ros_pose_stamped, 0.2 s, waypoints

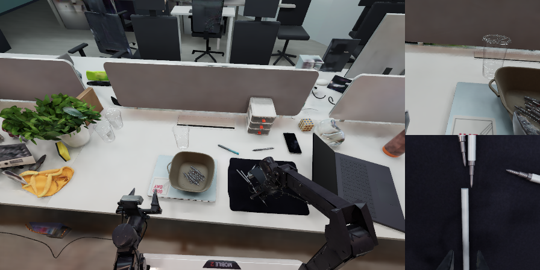R 319 -194 38, 12 6 -99, 50 -87 1, 19. L 251 309 165, 100 0 -4, 0 -100 7, 86. Camera -43 72 859, 66 2 -75, 4 -100 1
right_pose: {position: {x: 0.3190, y: -0.1941, z: 0.0377}, orientation: {x: -0.964, y: -0.258, z: -0.066, w: 0.011}}
right_gripper: {position: 0.0188}
left_pose: {position: {x: 0.2507, y: 0.3090, z: 0.1652}, orientation: {x: 0.721, y: 0.026, z: 0.692, w: 0.025}}
left_gripper: {position: 0.0864}

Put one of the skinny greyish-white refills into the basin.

right_pose: {position: {x: 0.3180, y: -0.1932, z: 0.0180}, orientation: {x: -0.962, y: -0.264, z: -0.061, w: 0.015}}
right_gripper: {position: 0.0179}
left_pose: {position: {x: 0.2507, y: 0.3089, z: 0.1654}, orientation: {x: 0.721, y: 0.026, z: 0.692, w: 0.025}}
